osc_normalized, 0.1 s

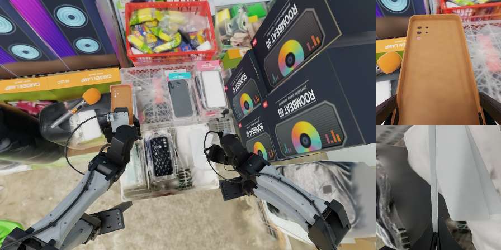R 175 -177 37, 39 43 -81, -32 -77 -56, 2. L 350 127 144, 85 -6 -52, -10 -99 -5, 77. Camera 97 23 879, 24 -17 -96, -23 -97 11

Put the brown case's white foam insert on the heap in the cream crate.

[-0.002, 0.003, 0.000, 0.000, 0.000, 0.000, 1.00, 0.000, 0.002, -0.017, -0.003, -0.004, 0.002, -0.35]
